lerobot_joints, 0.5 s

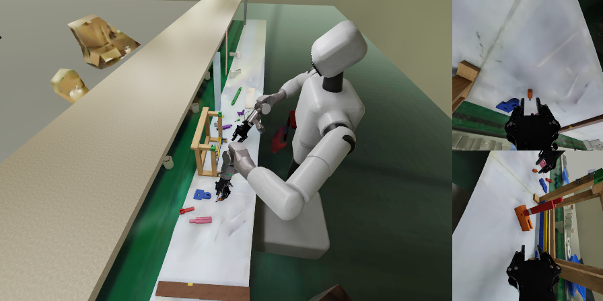R joints 2 62 -37 -117 -23 4 24, 381 -122 58, 53 58 -61, 68 13 72, 32. L joints -77 53 101 -105 26 13 -74, 410 258 35, 18 18 -97, -71 71 0, 31. Camera 303 798 906, 10 -70 -71, -99 -15 0
{"right_j1.pos": 1.6, "right_j2.pos": 62.2, "right_j3.pos": -37.4, "right_j4.pos": -117.3, "right_j5.pos": -23.3, "right_j6.pos": 4.3, "right_j7.pos": 23.6, "right_grip.pos": 46, "left_j1.pos": -76.6, "left_j2.pos": 53.0, "left_j3.pos": 101.0, "left_j4.pos": -105.1, "left_j5.pos": 26.0, "left_j6.pos": 12.9, "left_j7.pos": -73.8, "left_grip.pos": 44}

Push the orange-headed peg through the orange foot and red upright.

{"right_j1.pos": 1.6, "right_j2.pos": 62.2, "right_j3.pos": -37.4, "right_j4.pos": -117.3, "right_j5.pos": -23.3, "right_j6.pos": 4.3, "right_j7.pos": 23.6, "right_grip.pos": 47, "left_j1.pos": -79.9, "left_j2.pos": 51.3, "left_j3.pos": 107.7, "left_j4.pos": -102.7, "left_j5.pos": 23.9, "left_j6.pos": 13.6, "left_j7.pos": -69.2, "left_grip.pos": 45}
